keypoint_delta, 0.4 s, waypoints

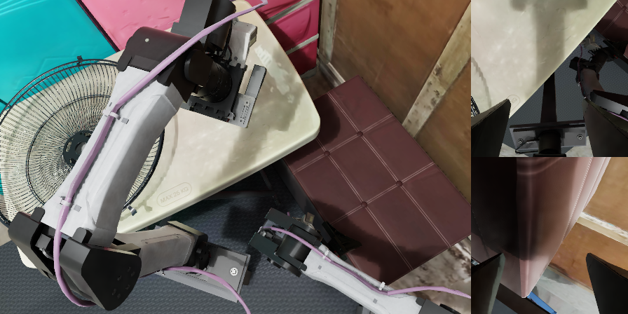R 145 1104 121, 78 49 38, 38 -87 33, 87. L -113 556 306, 14 93 34, 92 1 -40, 77. Camera 1473, -16 92 36, 99 17 0

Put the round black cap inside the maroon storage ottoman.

R485406518476515498498526495 L500500500496499502504500498
